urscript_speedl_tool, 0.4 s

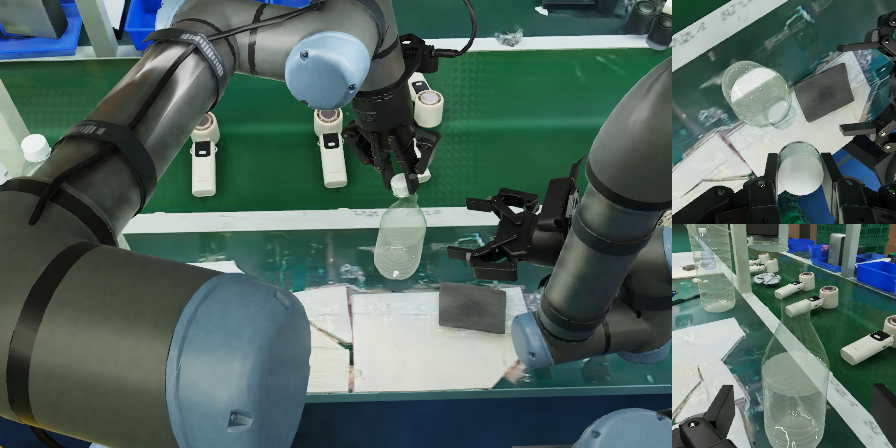R 178 833 566, -88 30 37, 39 0 92, 88. L 90 741 578, 25 95 -20, 84 -31 -45, 30. Camera 985, 0 82 57, 100 0 0

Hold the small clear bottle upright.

speedl(in_tool([0.000, 0.000, 0.001, 0.00, 0.00, 0.00]), a=5) # right
rq_move(0) # right
speedl(in_tool([-0.001, -0.001, 0.018, 0.55, 0.12, -0.10]), a=5) # left
rq_move(255) # left
